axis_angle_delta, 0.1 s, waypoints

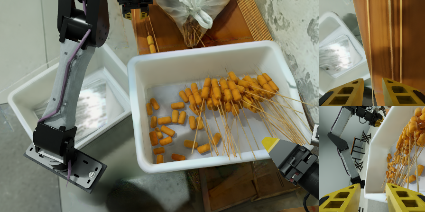R 208 -119 188, 32 93 -17, 31 -27 -91, 32. L 480 364 55, -3 2 -100, 55 -84 -3, 23. Camera -78 -16 802, 38 21 -90, 47 -88 0

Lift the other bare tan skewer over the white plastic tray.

right position: -0.1 0.0 0.0; rotation: -0.34 -0.11 0.93 0.5; gripper: 3.2
left position: -0.1 0.2 -0.1; rotation: 0.98 -0.03 0.18 0.4; gripper: 2.3
